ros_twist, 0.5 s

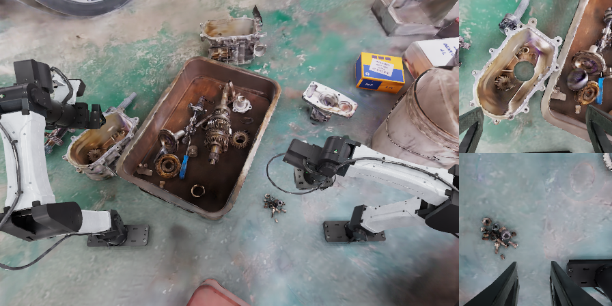R 123 -218 162, 14 -2 -99, 2 -100 2, 31. L 272 437 306, 44 -2 -90, -2 -100 2, 98. Camera -170 23 928, 47 0 -88, -2 -100 0

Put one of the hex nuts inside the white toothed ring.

right_twist: {linear: {x: -0.083, y: 0.120, z: -0.070}, angular: {x: 0.01, y: 0.19, z: -0.03}}
right_gripper: {position: 0.028}
left_twist: {linear: {x: 0.000, y: 0.000, z: 0.000}, angular: {x: 0.00, y: 0.00, z: 0.00}}
left_gripper: {position: 0.098}
